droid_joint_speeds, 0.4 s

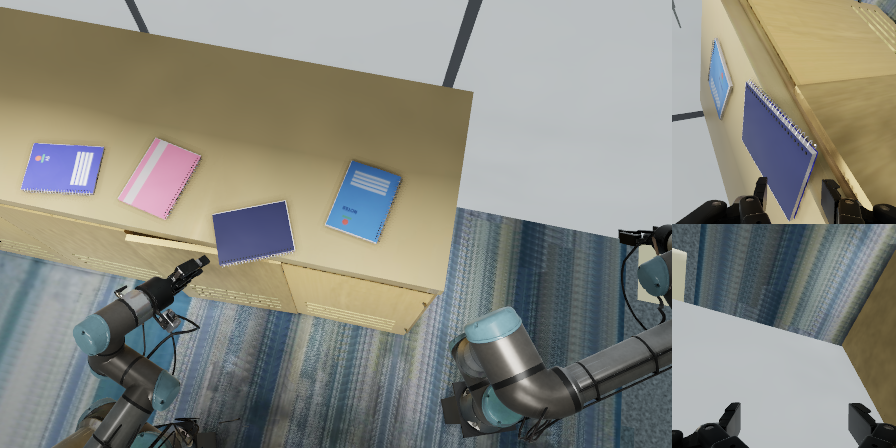R joints 15 -97 91 -92 -62 -70, 370 -861 405, 48 0 -88, 3 100 2, 88. L joints 51 -119 123 -152 -99 -72, 415 256 461, 56 -65 -51, -16 51 -84, 48. Camera 6 -21 1753, 34 -5 -94, -14 -99 0

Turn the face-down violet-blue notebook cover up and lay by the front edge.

[0.00, 0.00, 0.00, 0.00, 0.00, 0.00, 0.00, 0.13, 0.11, 0.25, -0.66, -0.25, -0.11, 0.45]
